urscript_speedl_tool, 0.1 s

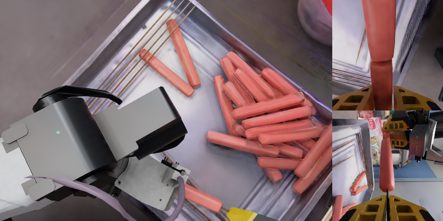R 94 619 16, -76 1 65, 0 -100 1, 1. L -72 622 97, 3 99 14, -42 14 -90, 17. Camera 1001, 0 97 26, 100 0 0

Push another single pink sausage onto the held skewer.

speedl(in_tool([0.000, 0.000, 0.000, 0.00, 0.00, 0.00]), a=5) # right
rq_move(255) # right
speedl(in_tool([0.000, 0.000, 0.000, 0.00, 0.00, 0.00]), a=5) # left
rq_move(219) # left
